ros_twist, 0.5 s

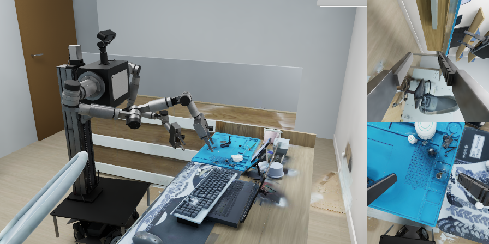R 739 -125 89, 45 5 -89, 11 -99 0, 92. L 522 134 -49, 62 -76 -21, 13 -16 98, 38. Base. Camera 948 -1712 809, -21 92 -34, 97 23 0

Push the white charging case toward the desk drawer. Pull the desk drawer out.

right_twist: {linear: {x: 0.000, y: 0.000, z: 0.000}, angular: {x: 0.00, y: 0.00, z: 0.00}}
right_gripper: {position: 0.092}
left_twist: {linear: {x: 0.000, y: 0.000, z: 0.000}, angular: {x: 0.00, y: 0.00, z: 0.00}}
left_gripper: {position: 0.038}
cmd_vel: {linear: {x: 0.046, y: -0.017}, angular: {z: 0.029}}
